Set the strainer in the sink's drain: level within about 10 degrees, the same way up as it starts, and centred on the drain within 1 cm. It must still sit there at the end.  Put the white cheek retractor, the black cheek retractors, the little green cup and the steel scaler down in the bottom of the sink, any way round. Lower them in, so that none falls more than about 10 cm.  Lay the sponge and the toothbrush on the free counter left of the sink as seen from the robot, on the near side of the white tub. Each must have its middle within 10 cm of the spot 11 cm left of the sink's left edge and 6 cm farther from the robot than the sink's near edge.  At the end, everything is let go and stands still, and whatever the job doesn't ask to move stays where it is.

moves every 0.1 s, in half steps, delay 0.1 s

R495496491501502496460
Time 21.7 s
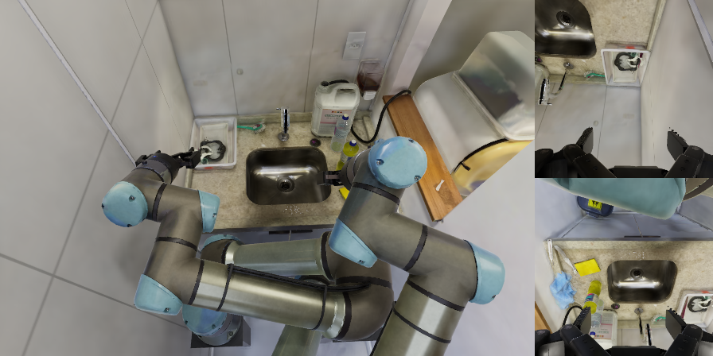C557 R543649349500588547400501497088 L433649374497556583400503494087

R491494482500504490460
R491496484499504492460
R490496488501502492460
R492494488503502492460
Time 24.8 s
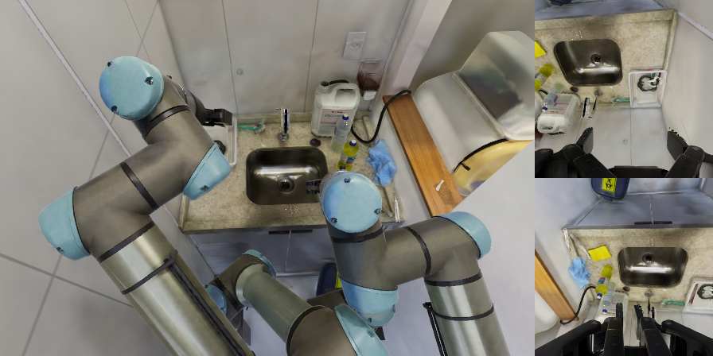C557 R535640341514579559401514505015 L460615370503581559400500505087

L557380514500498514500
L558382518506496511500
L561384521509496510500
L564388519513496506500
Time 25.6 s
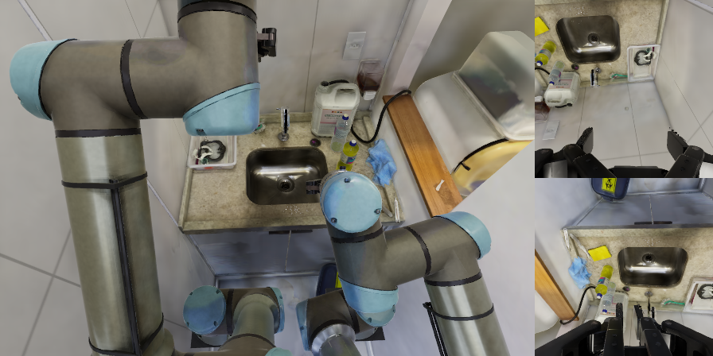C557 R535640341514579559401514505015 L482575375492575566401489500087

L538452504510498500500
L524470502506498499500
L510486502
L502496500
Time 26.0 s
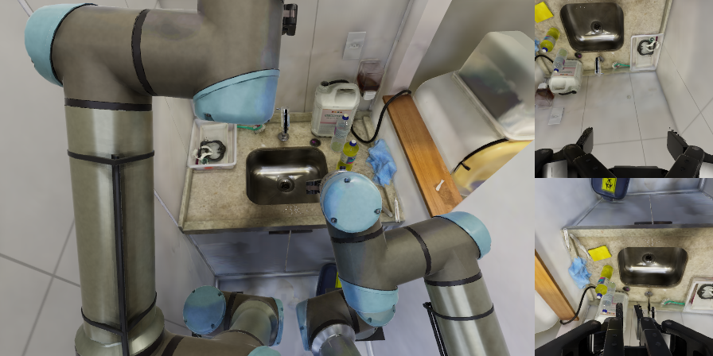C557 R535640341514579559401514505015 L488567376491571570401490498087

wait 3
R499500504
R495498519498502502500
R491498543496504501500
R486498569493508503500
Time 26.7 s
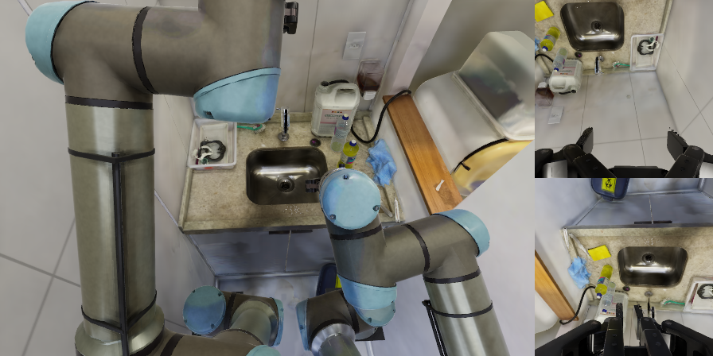C557 R534640344514580559401514505015 L488567376491571570401490497087

R485500591493510505500
R483504613491514507500
R483514635491516507500
R484528655489518506500
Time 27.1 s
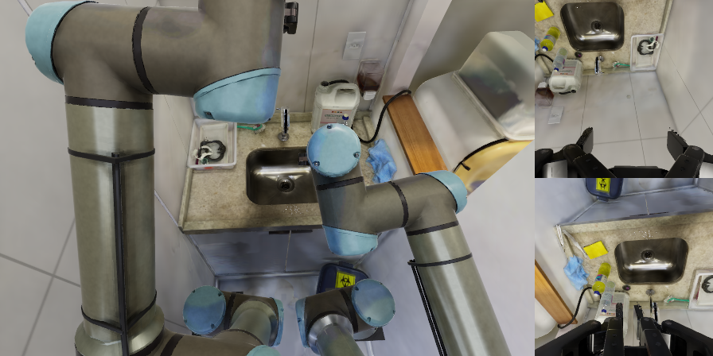C557 R531640361516583554401511511015 L488567376491571570401490497087

R487544670488520508500
R491562683486520510500
R498582692486522510500
R505604698486522510500
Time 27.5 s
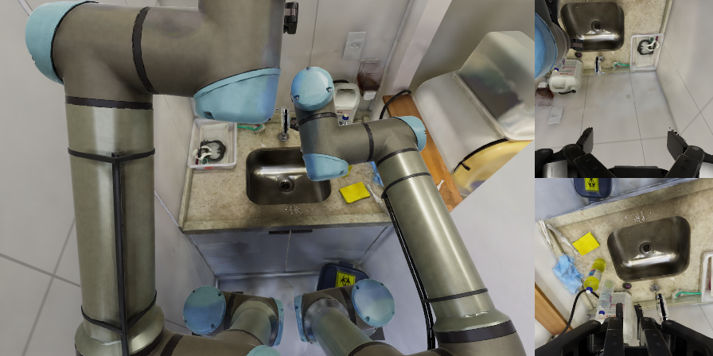C557 R529649392517588545403508523015 L488567376491571570401490497087

R513624695486524510500
R522646690486524510500
R530664682486526508500
R536680670486524508500
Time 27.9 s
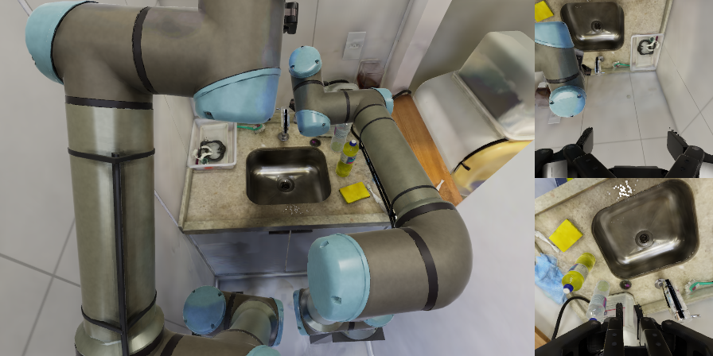C557 R532672428518592534407505536015 L488567376491571570401490497087

R539688653486524508500
R544692633486522510500
R544692611488522508500
R545684591489520506500
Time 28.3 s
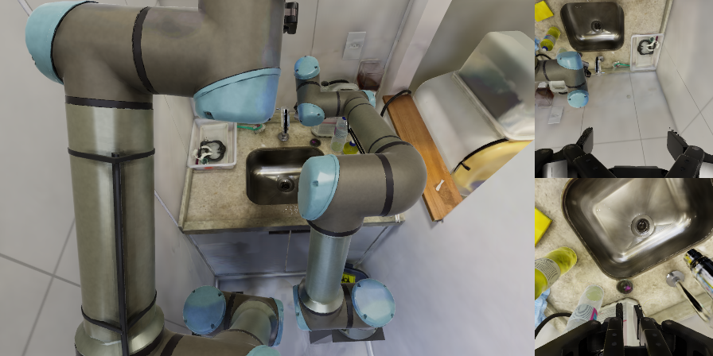C557 R539706455517596524413504549015 L488567376491571570401490497087

R541672572491518505500
R537652555491516505500
R530628540493512505500
R524594526495510503500
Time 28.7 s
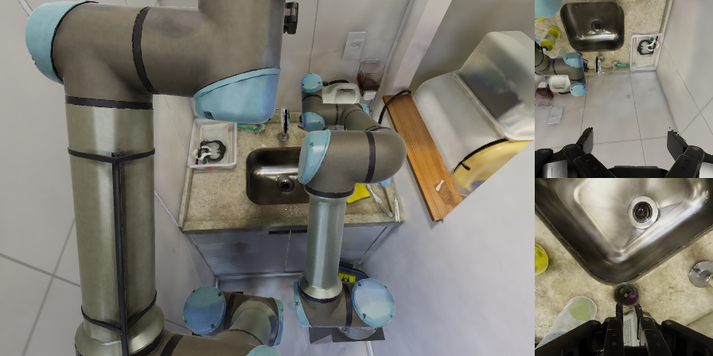C557 R546736468516597516419504558015 L488567376491571570401490497087

R514558515498506502500
R505524505
R502506502
hold
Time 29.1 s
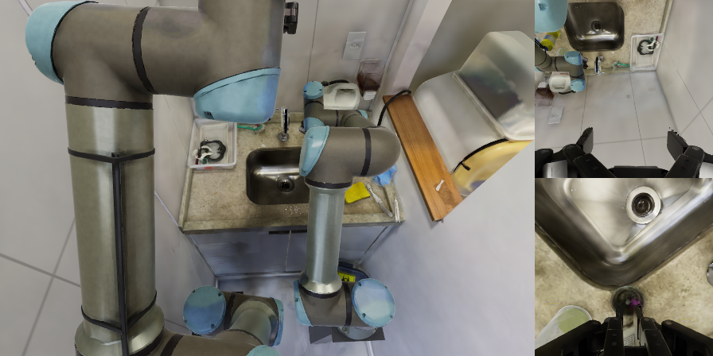C557 R549746470516598514421504561015 L488567376491571570401490497087

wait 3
R502512502
R503522507
R506530511
R506528511
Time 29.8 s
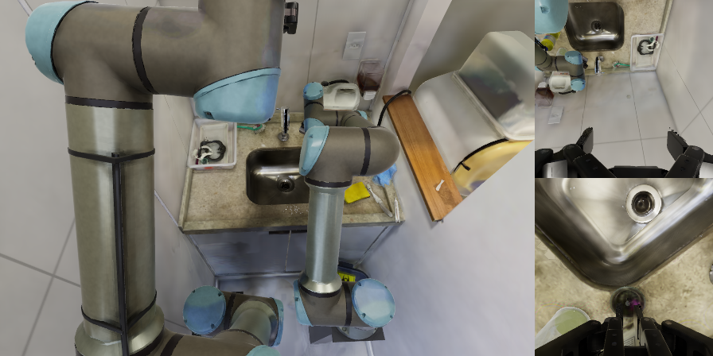C557 R549749471516598514421504561015 L488567376491571570401490497087

R507530509
R505530507
R503520505
R501516504
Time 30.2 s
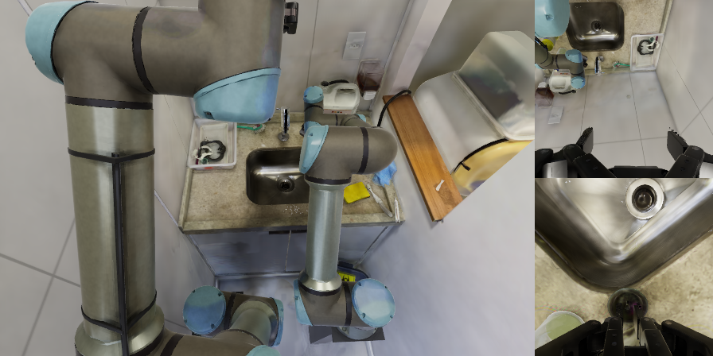C557 R550754473516598514421504561015 L488567376491571570401490497087

R501516504
R503520505
R504518503
R502510502500500500485
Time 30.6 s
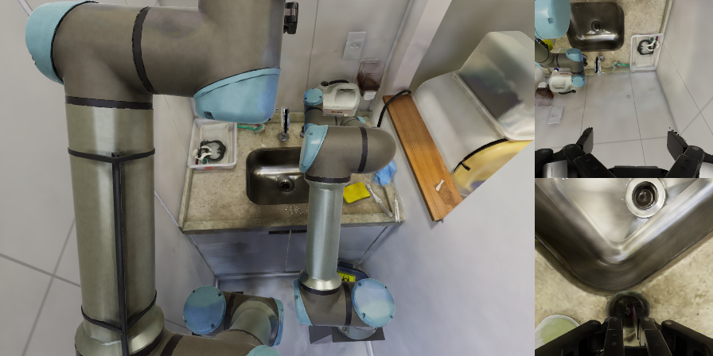C557 R551757473516598514421504561015 L488567376491571570401490497087

R500504502500500500485
R500500500500500500485
R500500500500500500494
R500500500500500500494
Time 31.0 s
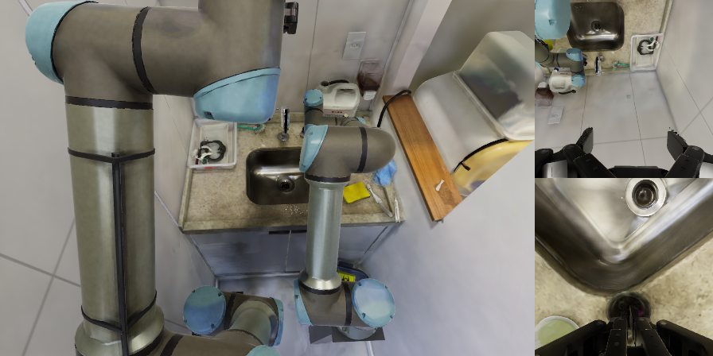C557 R551758473516598514421504561006 L488567376491571570401490497087

R500500500500500500494
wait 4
R498488498
R496476497
R495466495
R493464495
R493462495
R493464495
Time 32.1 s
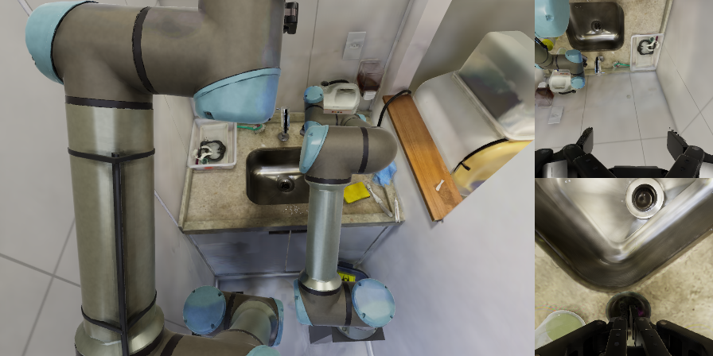C557 R550753473516598514421504561006 L488567376491571570401490497087

R494476497
R496488499
R498496500
hold
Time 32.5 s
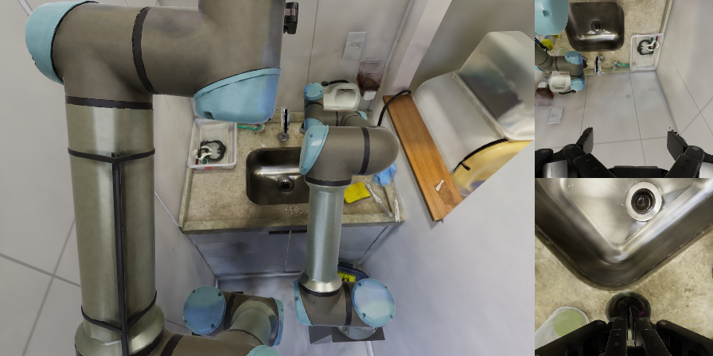C557 R550750472516598514421504561006 L488567376491571570401490497087

hold
hold
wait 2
R493508491
R480526462
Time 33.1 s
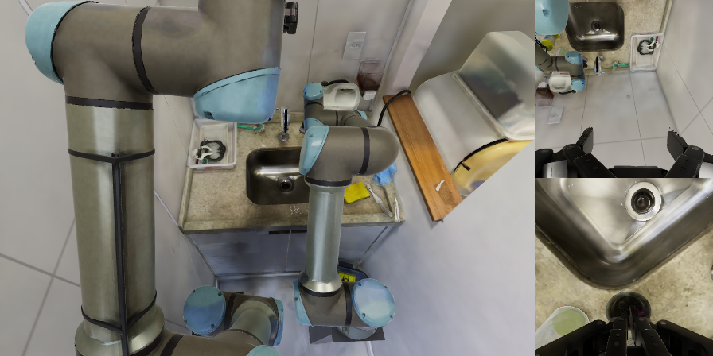C557 R549749472516598514421504561006 L488567376491571570401490497087

R460550422
R447568383
R439576356
R442572342
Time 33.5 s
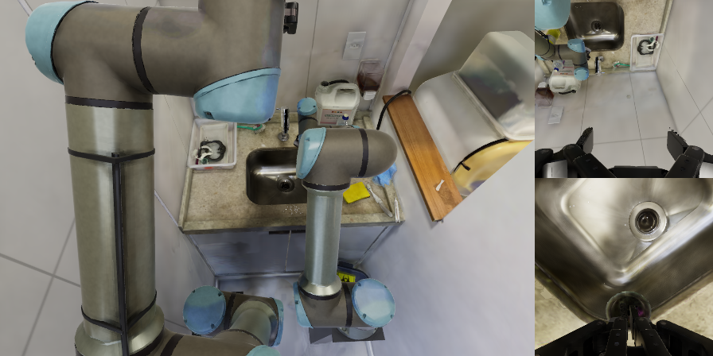C557 R542759457516598514421504561006 L488567376491571570401490497087

R450562343
R464546366
R479528411
R491512460
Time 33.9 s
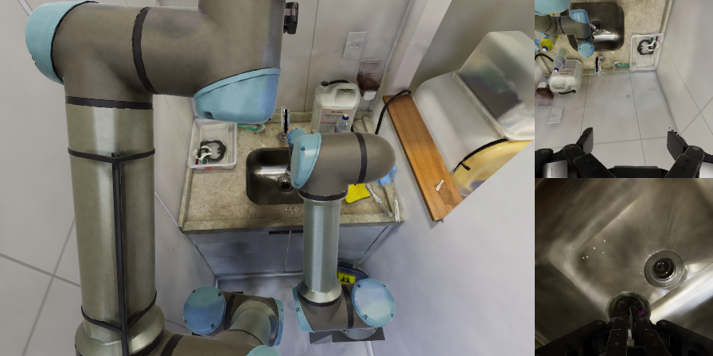C557 R534769431516598514421504561006 L488567376491571570401490497087

R497502491
hold
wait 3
R492518513
R468560545
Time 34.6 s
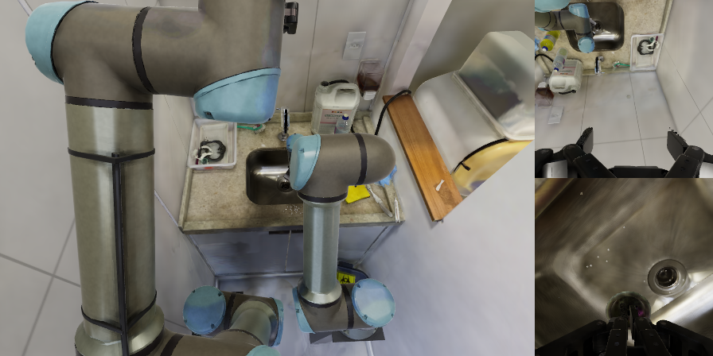C557 R533770428516598514421504561006 L488567376491571570401490497087

R438618579
R418662589
R419668573
R440628544
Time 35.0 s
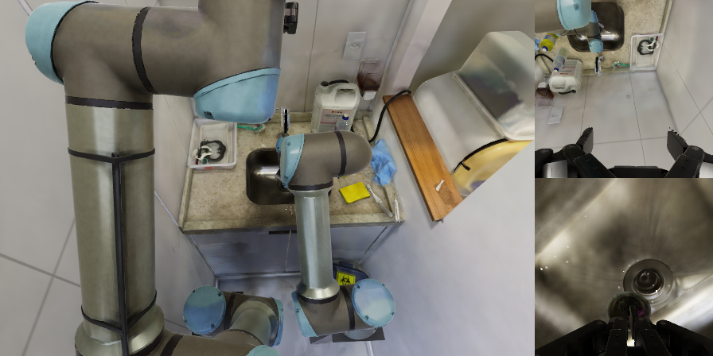C557 R522791441516598514421504561006 L488567376491571570401490497087

R470564519
R493518503
hold
hold
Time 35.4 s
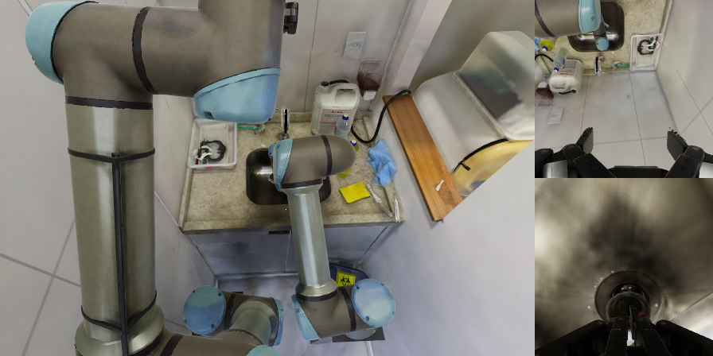C557 R517802445516598514421504561006 L488567376491571570401490497087

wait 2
R500510500
R498518498
R498524498
R498522498
R498520500
R498518500
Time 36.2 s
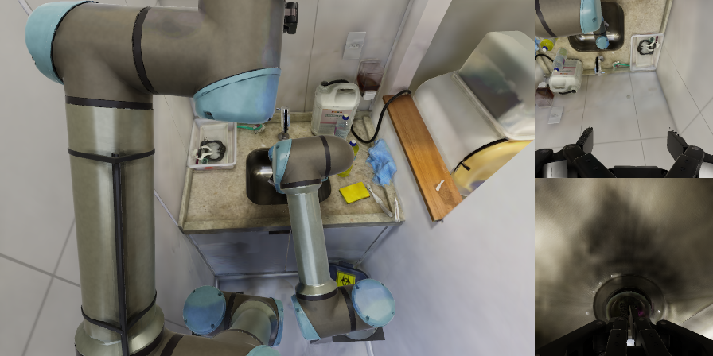C557 R516806444516598514421504561006 L488567376491571570401490497087

R498512500500500500514
R498506500500500500510
R498502500500500500510
hold
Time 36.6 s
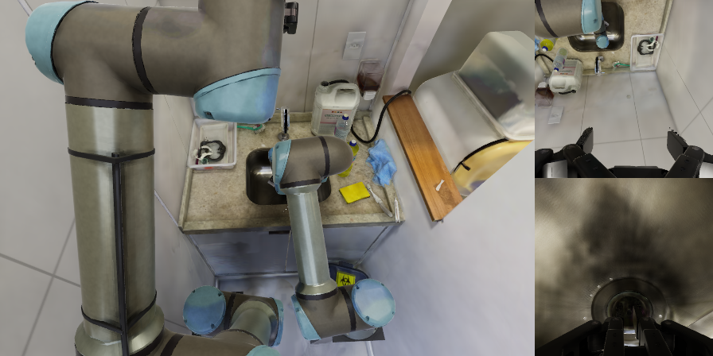C557 R516808444516598514421504561016 L488567376491571570401490497087

hold
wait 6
R500494498
R498488498
R497480495
